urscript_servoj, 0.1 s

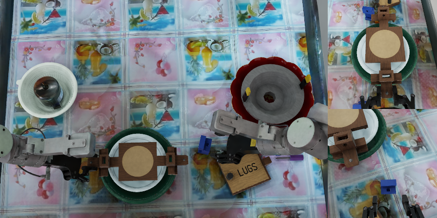R joints 93 60 -125 -111 61 17 19, 360 -116 67, 15 60 -79, 97 -25 0, 47. L joints -46 77 61 -113 -32 21 -59, 318 181 107, 0 -61 -79, -100 0 0, 22. Camera 130 21 1089, 30 -1 -95, -3 -100 0
servoj([1.6170, 1.0434, -2.1836, -1.9293, 1.0600, 0.2926, 0.3380]) # right
rq_move(82) # right
servoj([-0.8028, 1.3382, 1.0672, -1.9765, -0.5602, 0.3621, -1.0378]) # left
rq_move(175) # left

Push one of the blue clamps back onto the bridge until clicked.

servoj([1.5991, 1.0254, -2.1821, -1.9171, 1.0648, 0.2887, 0.3204]) # right
rq_move(79) # right
servoj([-0.7979, 1.3365, 1.0701, -1.9715, -0.5592, 0.3532, -1.0343]) # left
rq_move(255) # left
